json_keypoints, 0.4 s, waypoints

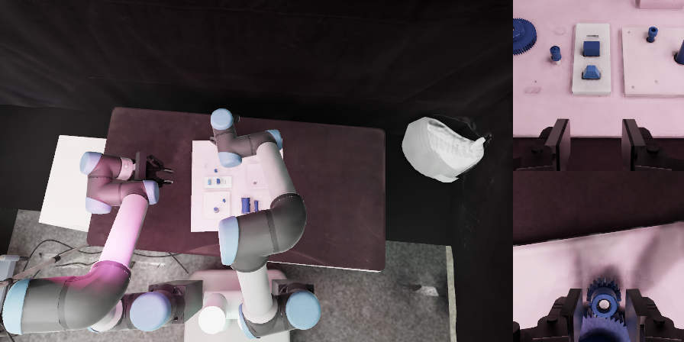R 622 17 38, 0 0 -100, -13 -99 0, 26. L 465 231 157, 1 -71 -71, -100 -2 1, 30. Camera 140 -86 1445, 26 -1 -97, -1 -100 1
{"right": {"points": [622.4, 17.0, 158.2, 625.2, 39.4, 38.1, 619.3, -6.2, 38.3]}, "left": {"points": [463.2, 316.0, 242.0, 439.5, 230.5, 157.3, 489.5, 231.5, 157.1]}}

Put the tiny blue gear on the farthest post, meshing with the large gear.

{"right": {"points": [621.9, 15.9, 178.6, 624.5, 38.0, 58.5, 618.6, -7.1, 58.7]}, "left": {"points": [462.7, 316.1, 241.6, 439.3, 230.5, 156.9, 489.6, 231.5, 157.0]}}
